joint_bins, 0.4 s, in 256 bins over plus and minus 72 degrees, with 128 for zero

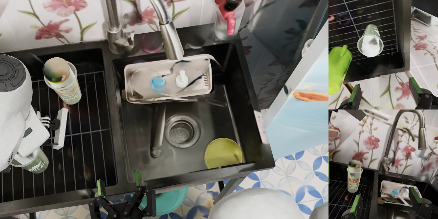R joints 80 22 8 -147 -93 87 151, 278 56 347, 100 0 0, 0 -94 34, 88. L joints -1 -22 -12 -155 19 129 72, 376 288 393, 3 33 -94, -100 9 0, 88. Camera 70 -13 1226, 37 -6 -93, -17 -99 0

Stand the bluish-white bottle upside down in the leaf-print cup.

done
